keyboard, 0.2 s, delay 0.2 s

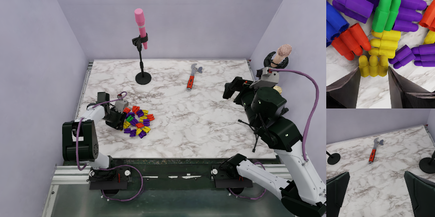R 291 544 420, 3 15 99, 98 18 -6, 87. L -245 922 424, 32 92 24, 85 -17 -50, 40. Camera 947, 0 86 51, 100 0 0

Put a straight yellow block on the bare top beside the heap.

L> d26 r6 w12 k1 q3 j1 x15
